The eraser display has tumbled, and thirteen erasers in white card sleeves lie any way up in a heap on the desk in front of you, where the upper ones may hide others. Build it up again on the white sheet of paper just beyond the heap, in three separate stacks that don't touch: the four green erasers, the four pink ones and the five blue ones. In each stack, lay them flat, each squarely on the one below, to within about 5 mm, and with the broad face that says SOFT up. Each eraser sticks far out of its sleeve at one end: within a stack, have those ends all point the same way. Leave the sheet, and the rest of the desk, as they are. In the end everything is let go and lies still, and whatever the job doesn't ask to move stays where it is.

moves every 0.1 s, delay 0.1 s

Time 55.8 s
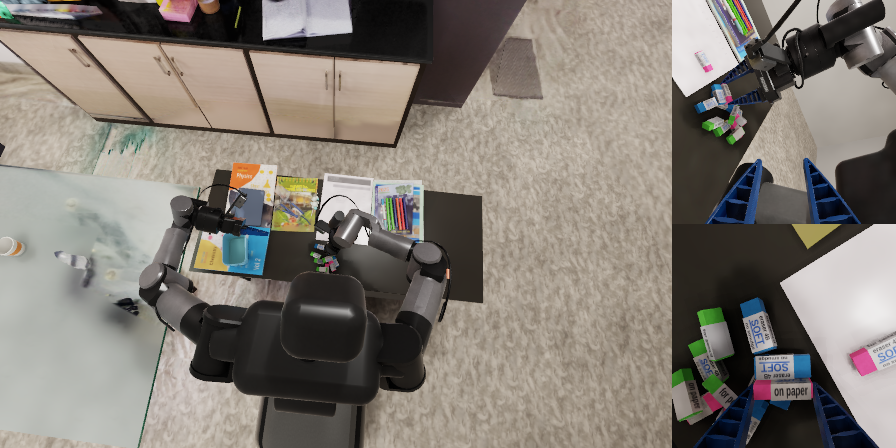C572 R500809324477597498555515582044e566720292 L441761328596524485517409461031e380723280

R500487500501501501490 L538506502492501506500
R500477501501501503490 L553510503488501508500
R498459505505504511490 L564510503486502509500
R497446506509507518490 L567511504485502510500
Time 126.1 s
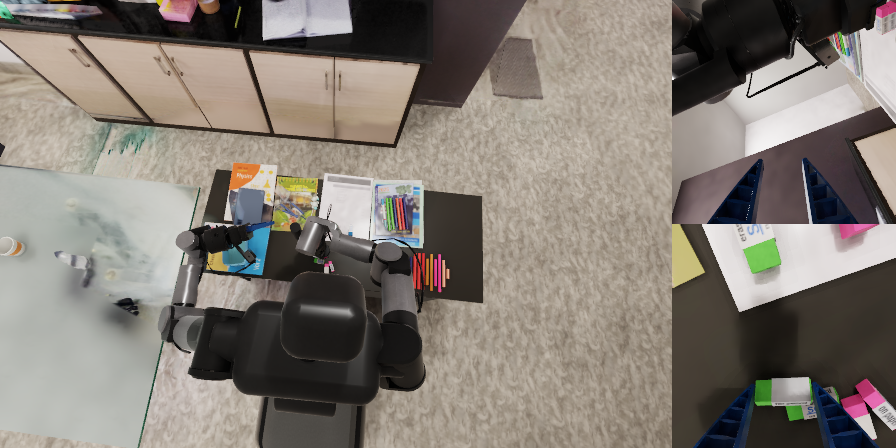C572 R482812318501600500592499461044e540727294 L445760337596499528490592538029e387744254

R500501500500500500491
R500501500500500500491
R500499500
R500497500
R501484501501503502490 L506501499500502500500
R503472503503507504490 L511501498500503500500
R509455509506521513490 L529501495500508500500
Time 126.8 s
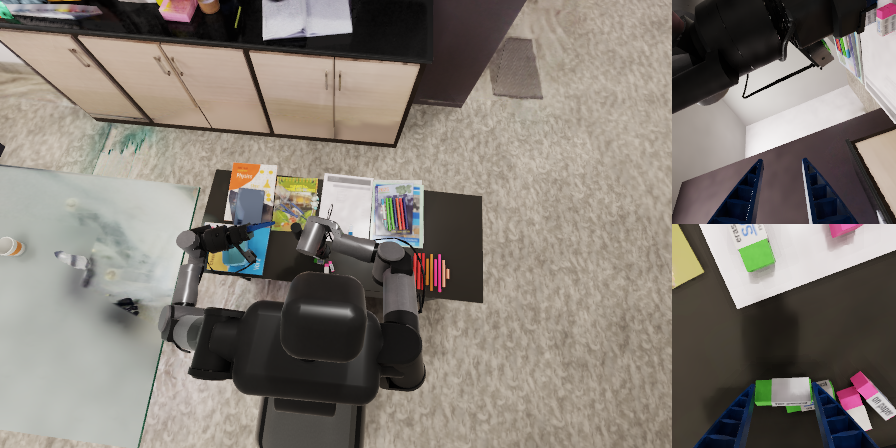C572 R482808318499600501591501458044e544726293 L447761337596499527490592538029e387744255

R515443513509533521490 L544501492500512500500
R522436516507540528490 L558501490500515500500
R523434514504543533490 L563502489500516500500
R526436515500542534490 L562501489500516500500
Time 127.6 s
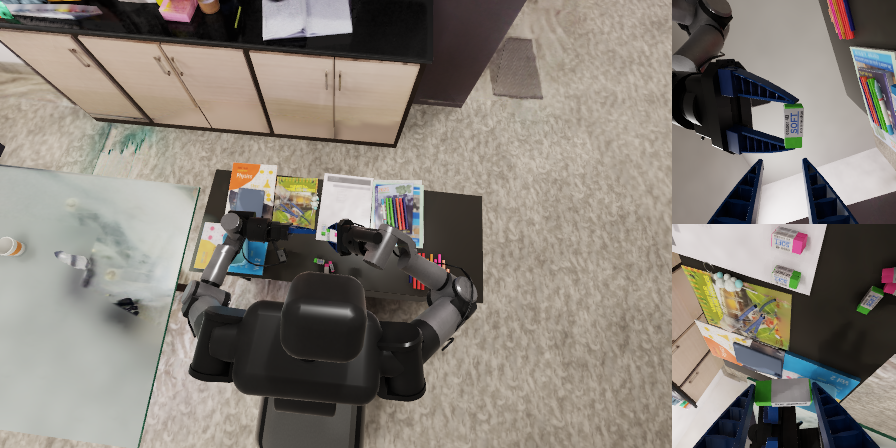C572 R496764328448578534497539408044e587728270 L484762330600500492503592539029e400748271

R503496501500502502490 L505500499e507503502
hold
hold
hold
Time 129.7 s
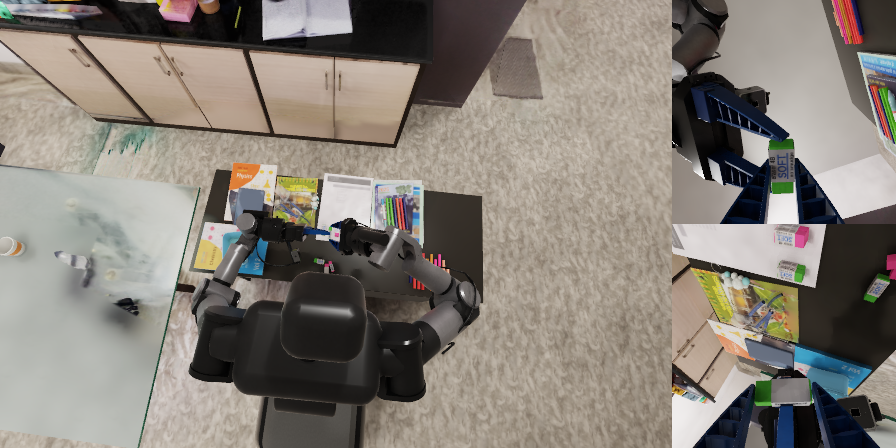C572 R497762328446576536492538408044e588728267 L496762328600500490504592538016e406750272

L501500499500500500494
hold
hold
hold
R500500500500500501514
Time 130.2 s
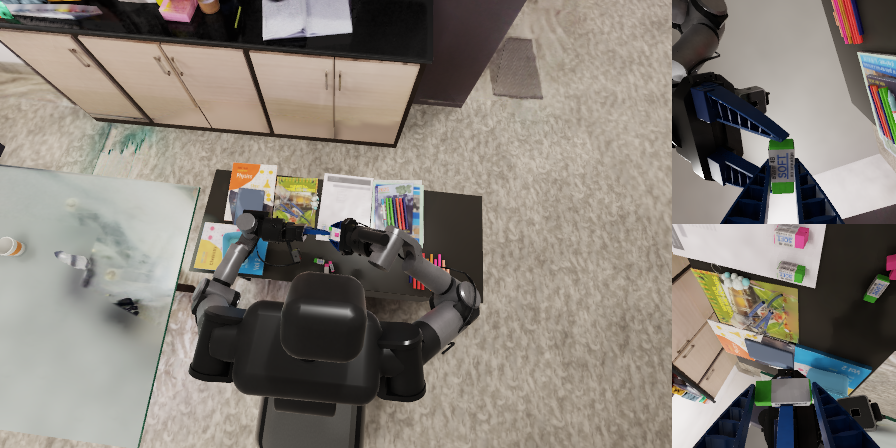C572 R498762328446576536492538408044e588728267 L496762328600500491504592539016e406750272

R500500500500500501511
R502497498500500500507
R505495497
R516491495 L496500502503500501490
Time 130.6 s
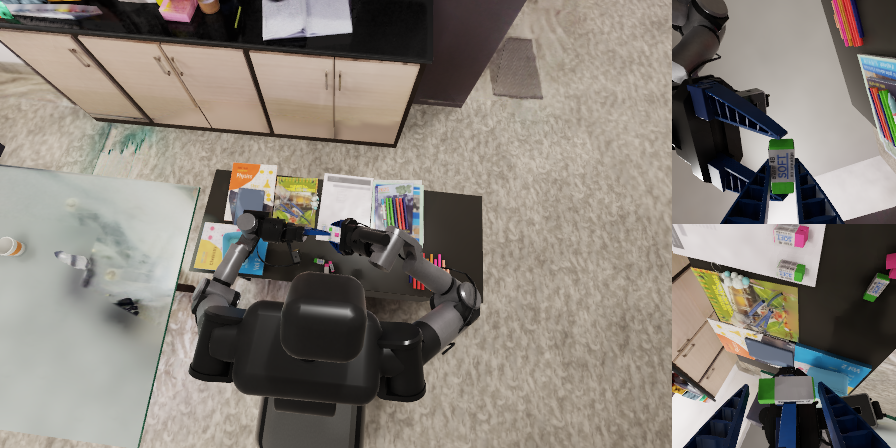C572 R498761328445576536492538408054e590728266 L496762328599500490504592538016e406750273

R526489494 L494501503505500502490
R543494495 L491508505517501508504
R553500496 L491514507529502514500
R563506497 L493517510539506519500
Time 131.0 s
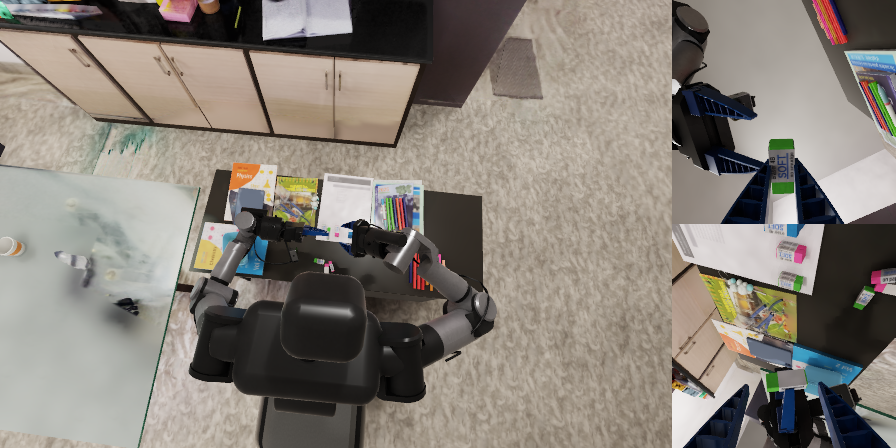C572 R510757325444575536493539408054e597721258 L494765329599509489498584554016e404749274

R566508498 L496519511545510522500
R568509498 L498520511546516523490
R568509498498503499500 L498521510545519523490e501488520
R563508498498503500500e505493471 L498520510542524523504e506487524
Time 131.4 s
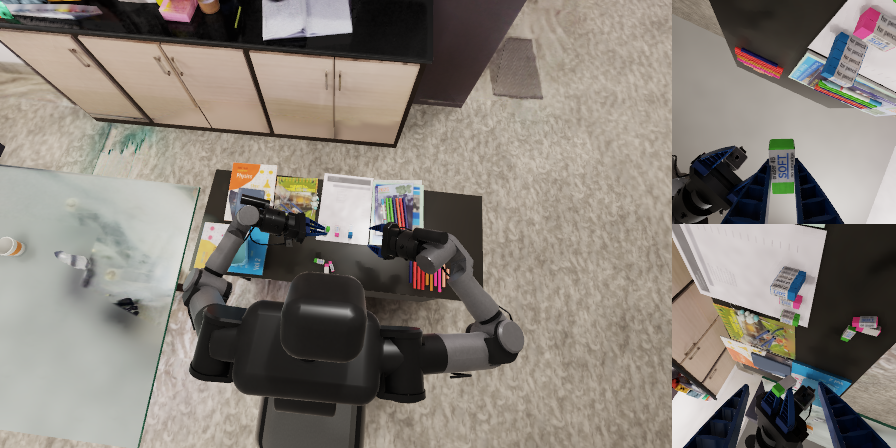C572 R538760323445575536493539408054e606712241 L492774334587549491497523597016e402743282

R558507498e501500477 L499520510540528523500
R541505498 L499520511537532523500
R527504499 L497521510534534524500
R512502499 L497521511530537524500
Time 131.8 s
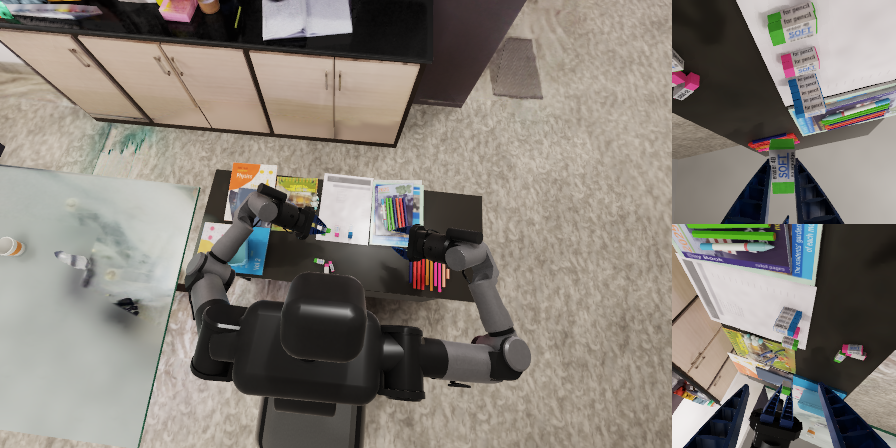C572 R555761322445575536492538408054e607710234 L492783338562578493541475588016e408735293

R504501500 L497521511527540525500
L498520512522543525500
L498520511518544525500
L498518512513542524490
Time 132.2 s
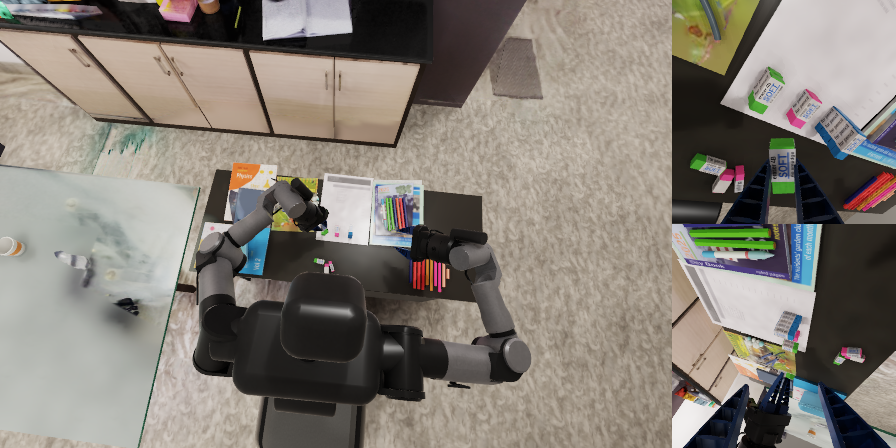C572 R556762322445576536491538408054e607710233 L491790342532595495586473543016e419727303

L498517511510541523504
L498512509506530517500e542489507
L498508505502518511500
L498504503500507505500
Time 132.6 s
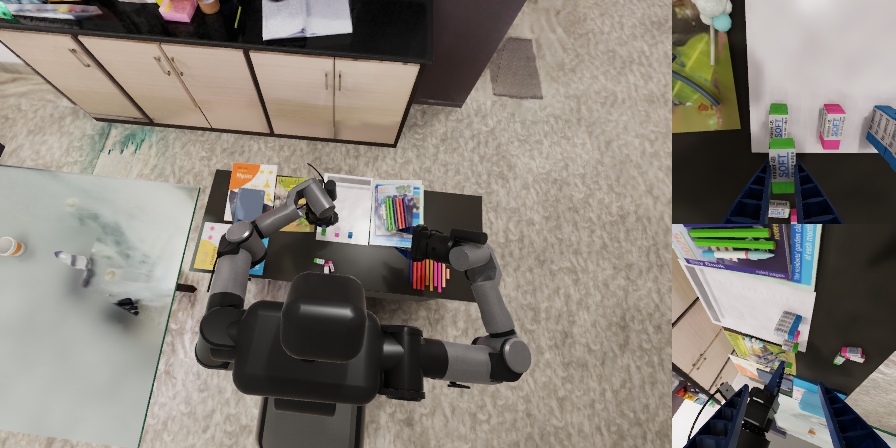C572 R556762322445576536491538408054e607710233 L490797345503600499600497492016e436721309

L500501502500502502490
hold
L499500500501500500504
hold
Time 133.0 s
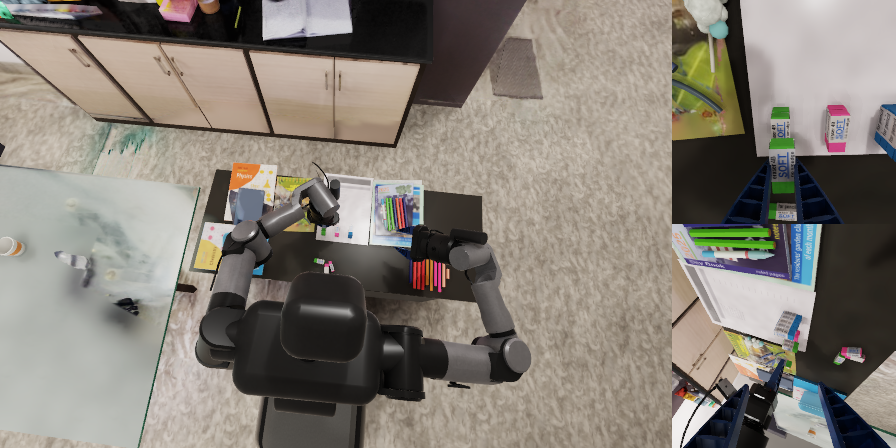C572 R556762322445575536491538408054e607710233 L491797346500600499599500488016e440720309

L498501500
hold
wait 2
L500504500
L500508500
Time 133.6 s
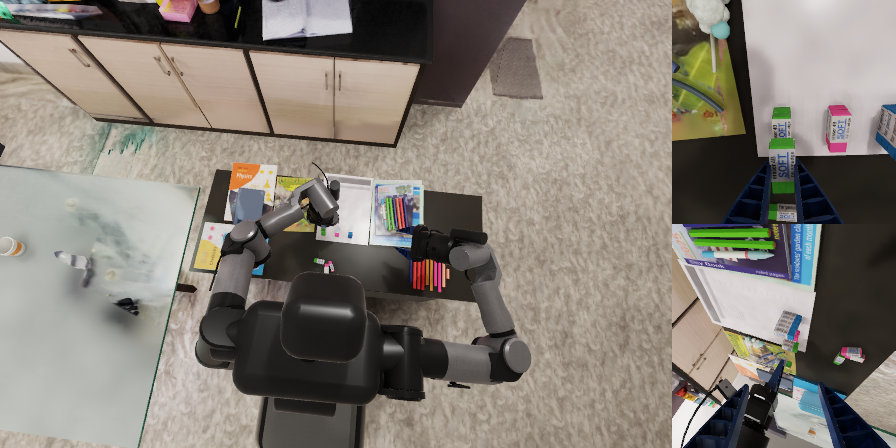C572 R556762322445576536491538408054e607710233 L490797346500600499599500488016e439720308

L500515499
L500519499
L500517498500500500490
L500513499
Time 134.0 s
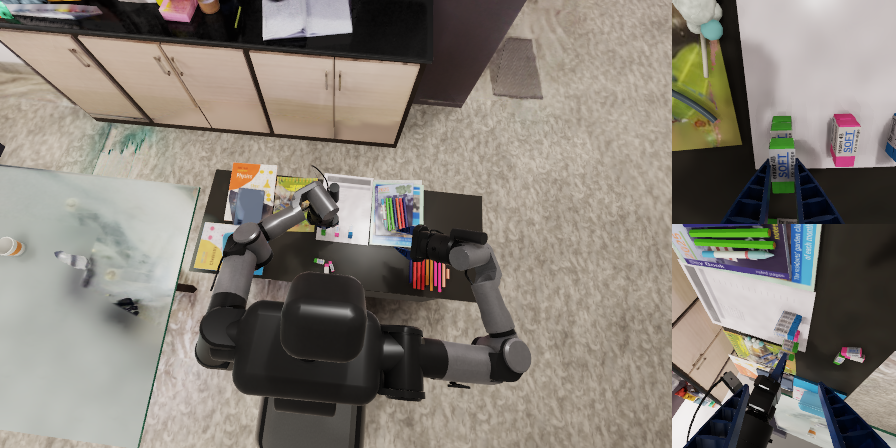C572 R556762322445576536491538408054e607710233 L490803346500600500599500488016e440722307

L500507499
L500504500
hold
hold
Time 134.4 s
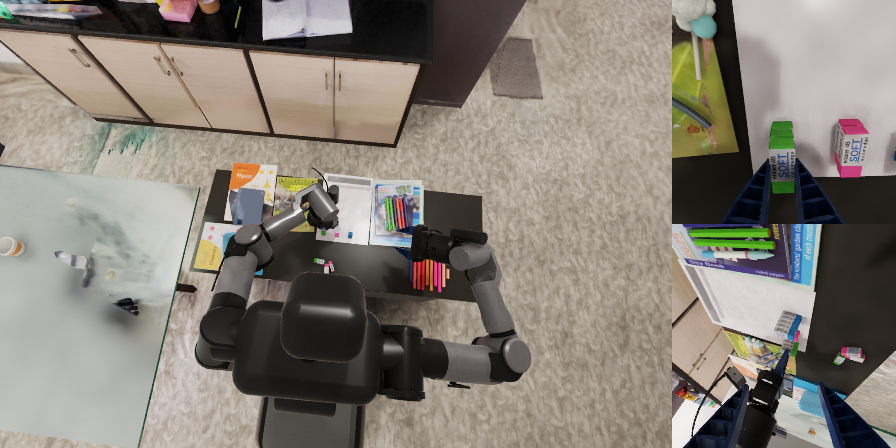C572 R556762322445576536491538408054e607710233 L490806346500600499599500488016e441723307

hold
hold
L500499500500500500514
L500499500500500500514
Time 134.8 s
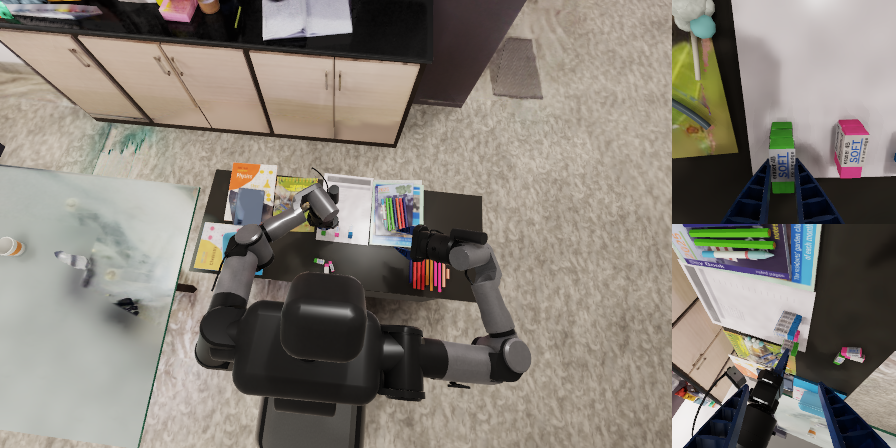C572 R556762322445576536491538408054e607710233 L490806346500600499599500488017e441723307

L500495500500500500511
L500491500
L499485493499501500500
L499482485498502500500
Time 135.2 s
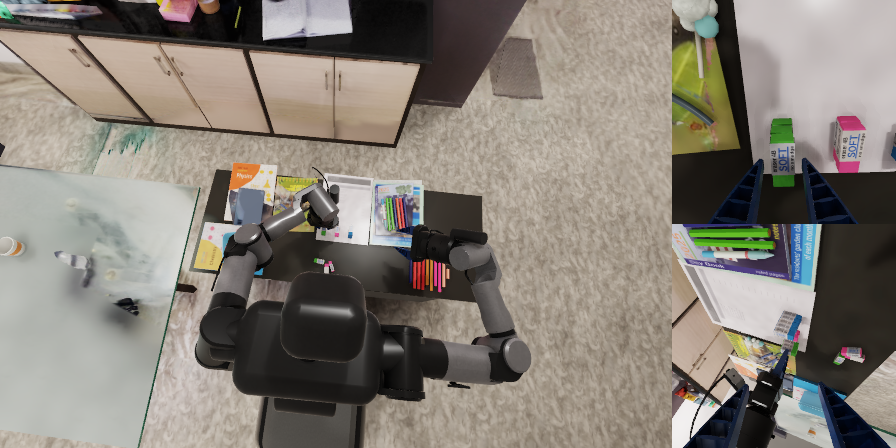C572 R556762322445576536491538408054e607710233 L490803344500600499599500487029e439723307

L497487467495504501500
L494494451492505501500
L493501443491506501522
L492503443491506501523
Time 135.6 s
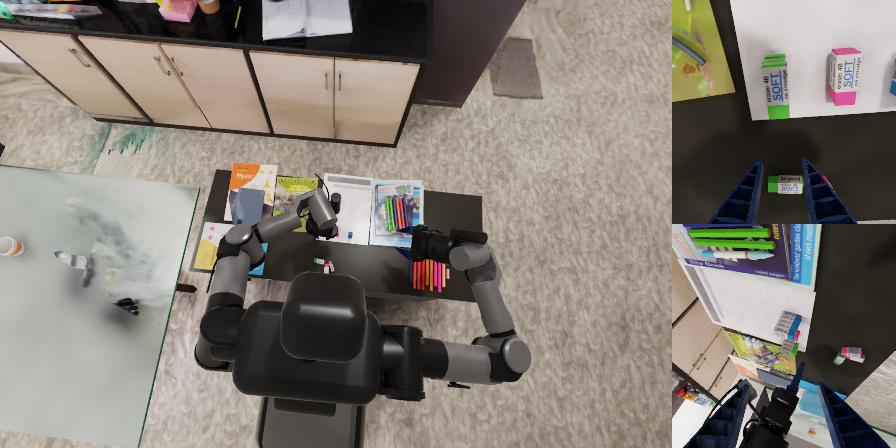C572 R556762322445576536491538408054e607710233 L488799330498600492598500482033e433724307

L495503458493504501513e487501499
L496502474495502500500e491495502
L496500490
L499500497
